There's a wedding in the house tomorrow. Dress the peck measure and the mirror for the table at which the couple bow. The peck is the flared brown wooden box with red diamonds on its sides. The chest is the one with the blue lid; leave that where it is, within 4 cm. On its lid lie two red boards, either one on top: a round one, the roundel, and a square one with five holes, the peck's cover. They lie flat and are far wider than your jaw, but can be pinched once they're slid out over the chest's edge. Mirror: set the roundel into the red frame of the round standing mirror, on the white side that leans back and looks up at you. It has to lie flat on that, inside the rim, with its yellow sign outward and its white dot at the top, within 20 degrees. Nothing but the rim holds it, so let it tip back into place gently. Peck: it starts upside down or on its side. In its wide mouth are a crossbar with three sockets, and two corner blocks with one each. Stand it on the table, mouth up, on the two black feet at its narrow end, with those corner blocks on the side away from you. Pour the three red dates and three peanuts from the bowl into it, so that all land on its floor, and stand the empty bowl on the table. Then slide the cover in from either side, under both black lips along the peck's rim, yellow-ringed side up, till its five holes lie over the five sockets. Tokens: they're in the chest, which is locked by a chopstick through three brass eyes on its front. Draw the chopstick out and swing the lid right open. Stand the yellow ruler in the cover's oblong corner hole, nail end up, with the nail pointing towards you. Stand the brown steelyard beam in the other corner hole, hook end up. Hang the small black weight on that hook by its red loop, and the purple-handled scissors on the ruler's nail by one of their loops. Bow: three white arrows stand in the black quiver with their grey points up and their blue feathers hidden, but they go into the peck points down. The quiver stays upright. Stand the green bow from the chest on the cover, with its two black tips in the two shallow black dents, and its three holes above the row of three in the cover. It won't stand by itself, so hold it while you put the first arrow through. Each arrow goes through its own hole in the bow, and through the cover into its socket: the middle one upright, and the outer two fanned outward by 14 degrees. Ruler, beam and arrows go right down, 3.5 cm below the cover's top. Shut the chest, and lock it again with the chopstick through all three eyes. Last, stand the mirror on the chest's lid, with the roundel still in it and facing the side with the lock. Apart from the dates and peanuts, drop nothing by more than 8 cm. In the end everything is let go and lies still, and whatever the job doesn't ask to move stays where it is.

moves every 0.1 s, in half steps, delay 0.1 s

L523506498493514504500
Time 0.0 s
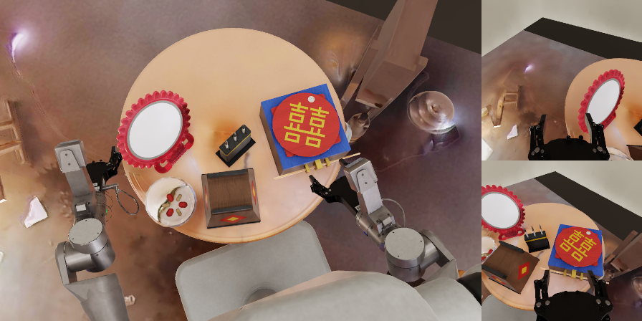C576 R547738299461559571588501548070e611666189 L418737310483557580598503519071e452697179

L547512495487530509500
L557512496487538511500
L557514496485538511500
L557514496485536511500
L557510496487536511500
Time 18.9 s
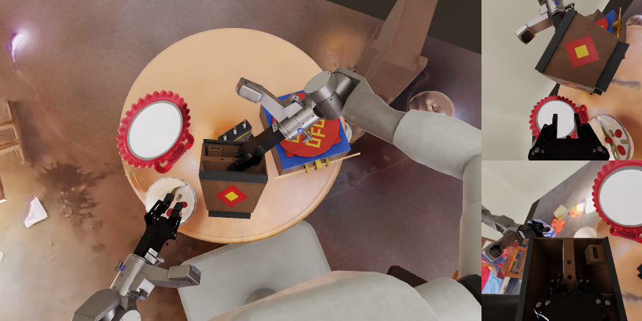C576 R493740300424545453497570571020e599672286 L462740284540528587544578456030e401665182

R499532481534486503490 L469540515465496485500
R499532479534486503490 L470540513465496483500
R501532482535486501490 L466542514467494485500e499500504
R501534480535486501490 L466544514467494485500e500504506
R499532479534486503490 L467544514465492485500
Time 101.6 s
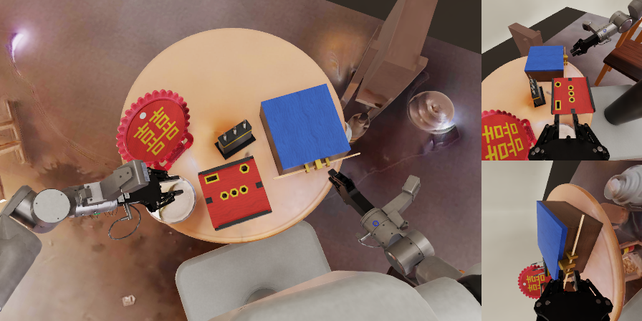C576 R557769303451544575522590462020e616678209 L466729289578558523529500404023e393648206

R558512523495524497500
R558512523495524497500
R548512521497520497500
R539510516497516497500
R533510515499512498500
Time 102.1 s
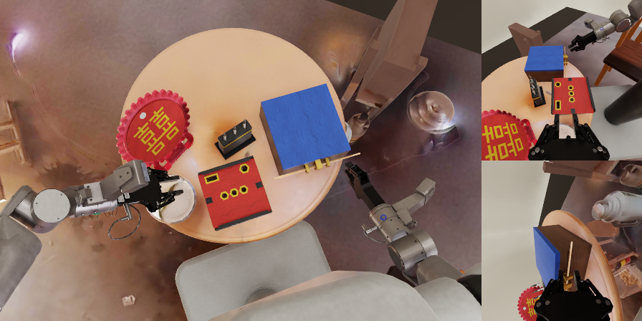C576 R569772309467548581517588455020e614678207 L466729289578558523529500404023e393648206

R528506513499510498500
R524506510498508500500
R518504509498506500500
R517506506500506500500e489506493
R517506506500506500500e487506493
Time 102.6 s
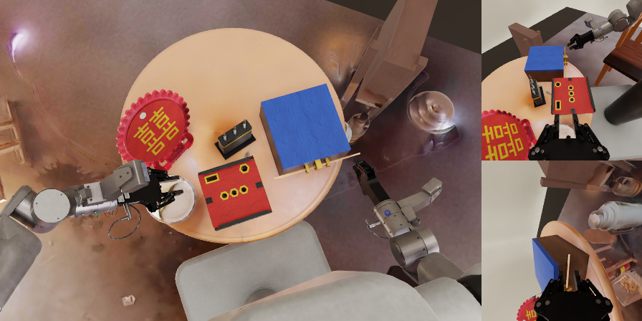C576 R574772311473549583515587453020e613679207 L466729289578558523529500404023e393648206

R516506504498506500500
R515504506
R513502505500504500500
R507502504
R506502500
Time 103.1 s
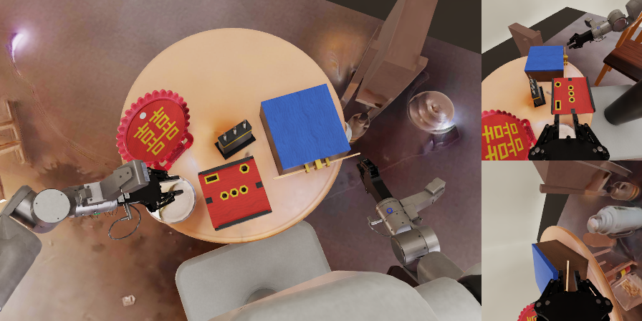C576 R576773312475550583514587452020e612680207 L466729289578558523529500404023e393648206

R504502499
R504502499
R504502499
R504502499
R504502499
R504502499
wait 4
R497506512499500498500
R493512521
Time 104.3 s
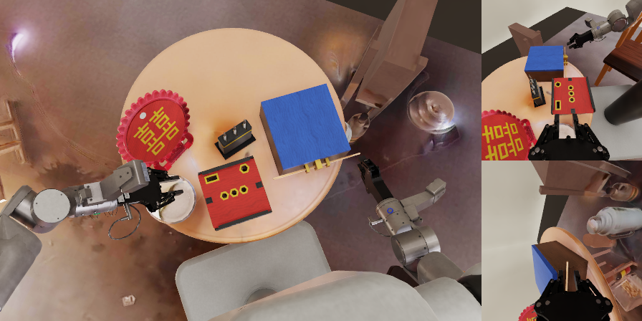C576 R577774312476550583513587452020e611680207 L466729289578558523529500404023e393648206

R489512526
R491510520
R492508516
R493508513
R493508513
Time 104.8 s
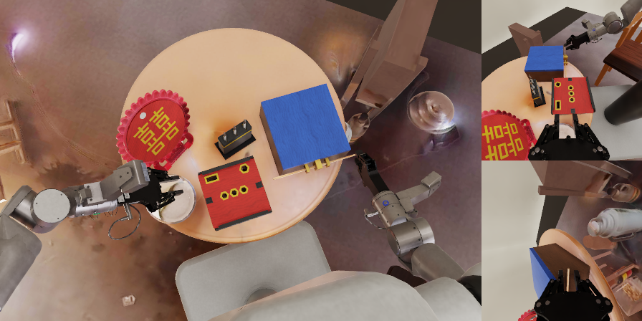C576 R576776317476550583514587452020e609683211 L466729289578558523529500404023e393648206

R493506511
R493506511
R494506509
R494504507500500500480
R495502503500500500480
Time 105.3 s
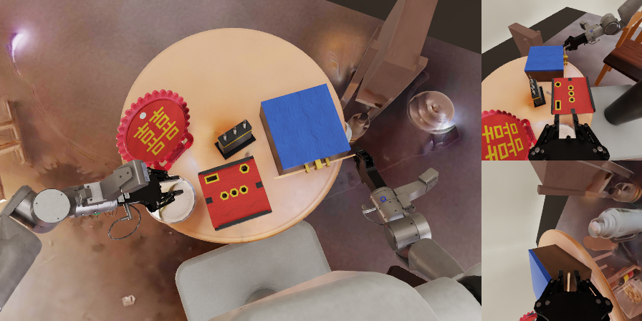C576 R575777320477550583514587452010e608685212 L466729289578558523529500404023e393648206

R496502499500500500490
R498500500500500500494
R498500500500498500494
R498500501500498498494
hold
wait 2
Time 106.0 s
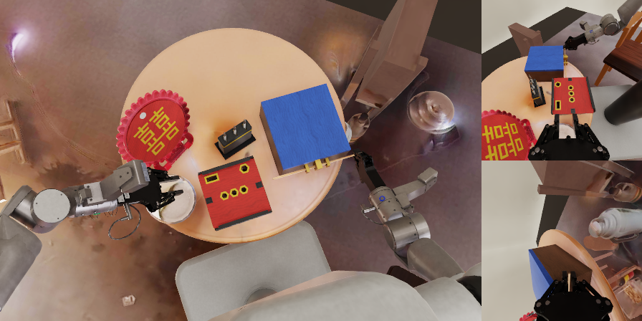C576 R575778320477550583514587452006e608685213 L466729289578558523529500404023e393648206

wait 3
R514498503
R529496507
R554496514
R568498517
R577498522
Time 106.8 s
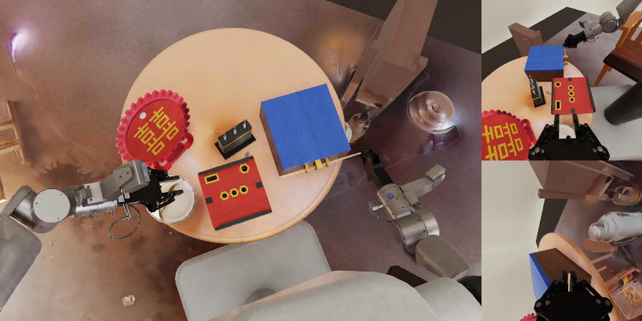C576 R583777322476550583514586452006e611684215 L466729289578558523529500404023e393648206

R577498522
R563496520
R563498520
R567498521
R565496521
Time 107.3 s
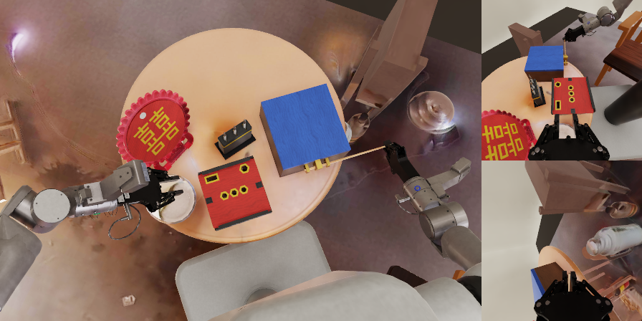C576 R599777326476550583514586452006e616682219 L466729289578558523529500404023e393648206

R563496520e506500518
R569498522e505502522
R565496521
R547516510
R535536499
